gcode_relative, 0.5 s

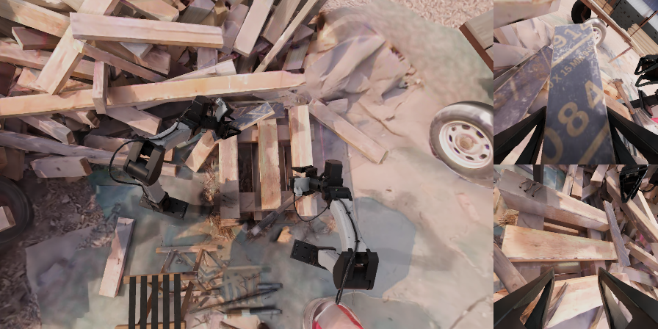R 274 -148 129, 13 74 -66, 85 27 46, 64. L 409 149 118, 32 -82 -47, -68 -54 48, 75. Camera 50 -18 1168, 20 6 -98, 31 -95 0

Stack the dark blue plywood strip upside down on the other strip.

T1 G91 G1 X-18.4 Y-15.2 Z4.1 A-17.0 B10.9 C-2.4 S63.6
T2 G91 G1 X30.5 Y12.4 Z-27.5 A13.6 B-8.3 C-6.7 S34.0
